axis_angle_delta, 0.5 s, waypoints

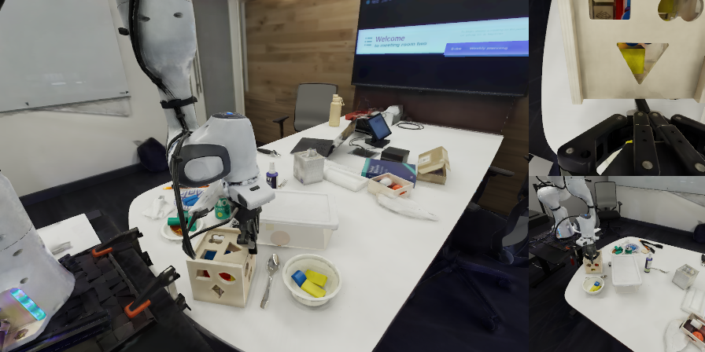R 412 -145 134, 5 -7 -100, 84 54 0, 0. Camera 81 -513 586, 64 63 -44, 69 -72 -2

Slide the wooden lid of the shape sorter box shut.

position: 1.9 -2.8 0.0; rotation: 0.34 0.21 -0.91 5.1; gripper: 4.3
